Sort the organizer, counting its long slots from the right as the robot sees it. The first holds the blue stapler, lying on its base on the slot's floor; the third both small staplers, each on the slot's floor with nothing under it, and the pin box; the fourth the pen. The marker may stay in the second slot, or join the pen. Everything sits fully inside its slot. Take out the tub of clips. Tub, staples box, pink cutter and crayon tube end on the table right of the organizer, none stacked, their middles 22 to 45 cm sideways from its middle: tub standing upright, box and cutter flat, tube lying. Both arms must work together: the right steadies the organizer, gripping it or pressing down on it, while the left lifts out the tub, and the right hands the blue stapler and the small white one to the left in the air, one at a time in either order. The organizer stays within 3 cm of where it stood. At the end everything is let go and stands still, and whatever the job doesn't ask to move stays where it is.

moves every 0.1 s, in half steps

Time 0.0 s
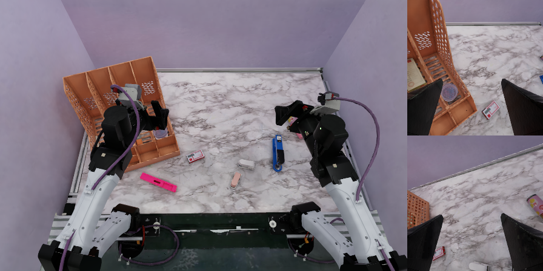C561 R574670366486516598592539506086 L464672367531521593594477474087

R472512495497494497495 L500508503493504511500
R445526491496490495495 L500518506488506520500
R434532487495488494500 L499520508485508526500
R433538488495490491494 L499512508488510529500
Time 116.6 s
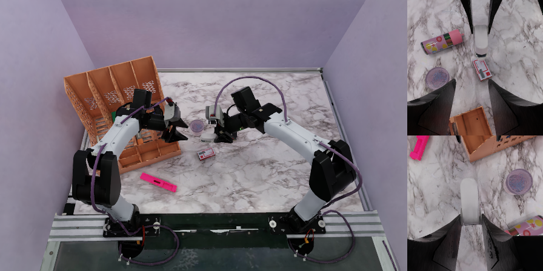C561 R514709358423563499499500600028 L491704362595532503502503400047

L503498479489504496500
L503496479489504496500
L503496479489504496500
L503496479489504496500
L503498479489504496500
L503498479489504496500
L503498479489504496500
L503496479489504496500
L503496479489504496500
L503498479489504496500
L502498480490502498500
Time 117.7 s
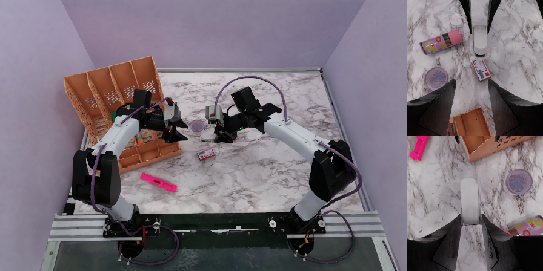C561 R514709358423563499499500600028 L491704362595532502502502400047

L503498482492502496500
L503498482490502498500
L503498482490502498500
L503498482492502496500
L503498482492502496500
L503498482492502496500
L503496482492504496500
L504496483493504498500
L503496485493502498500
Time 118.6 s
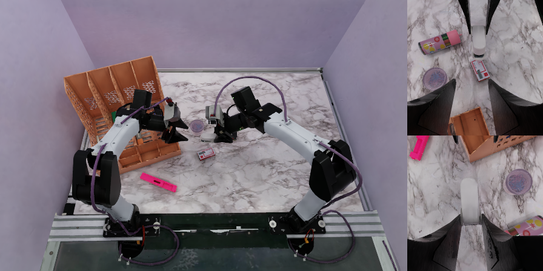C561 R514709358423563499499500600028 L491704361595531502501501400047

L503496485493502498500
L501496486493502498500
L501496486493502498500
L501496486493502498500
L501496486493502498500
L501496486493502498500
L501496486493502498500
L501496489
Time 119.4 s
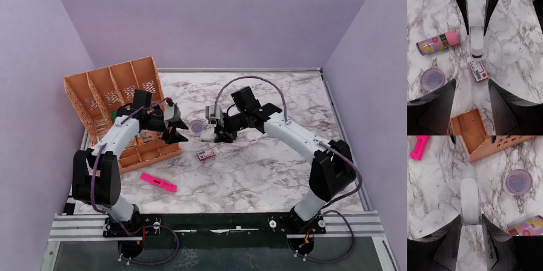C561 R514709358423563500499500600028 L491704360595531501501500400047

L501496492
L500498494
L500498497
hold
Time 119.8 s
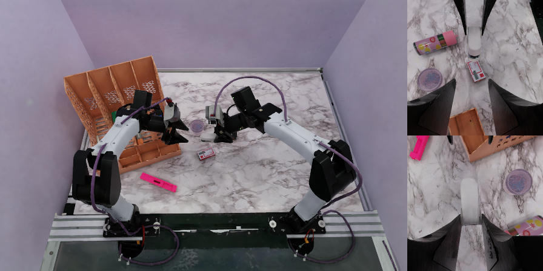C561 R514709358423563500499500600028 L491704359595531500500498400047

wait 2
L517504496503502500500
L535510492503506500500
L548514491504506499500
L548514499507504499500
L532508510507498499500
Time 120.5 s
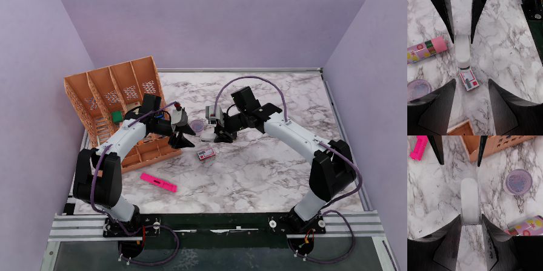C561 R514709358423563500499500600028 L498706355595529493494495400047

L525504518508496501500
L521502522510494502500
L520506520508494504500
L513510518508492504500
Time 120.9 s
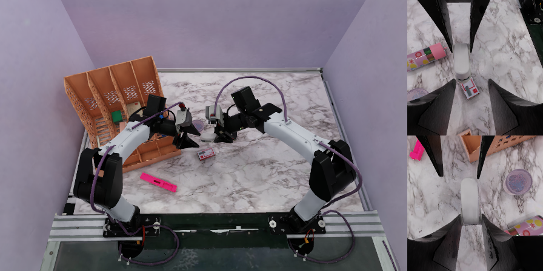C561 R514709358423563500499500600028 L502706355596527492493496400047

L510512521508492506500
L510514521508490506500
L515512521508492506500
L517514520508492506500
